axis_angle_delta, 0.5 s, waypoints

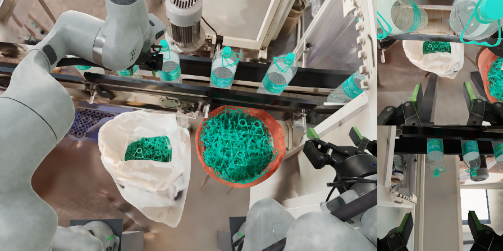R 239 -361 531, 83 -3 -56, 2 100 -2, 88. L 529 98 326, 8 3 -100, -6 -100 -4, 68. Camera 50 -33 1084, 35 -2 -94, -2 -100 1

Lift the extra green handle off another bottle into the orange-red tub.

right position: 0.0 0.0 0.0
left position: 8.9 9.8 2.7; rotation: -0.92 0.18 0.35 3.2; gripper: 6.8
